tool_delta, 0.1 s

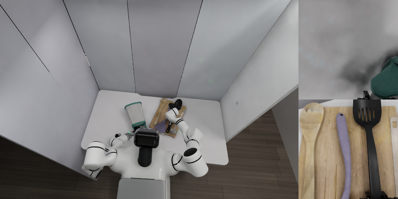R 211 1290 602, 10 97 23, 92 0 -40, 21. L -52 1291 530, 49 66 57, -28 -50 82, 18. Camera 1324, 1 84 55, 100 -2 0

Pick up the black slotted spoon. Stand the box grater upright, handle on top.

R506499479500500500479 L483515483501499499482
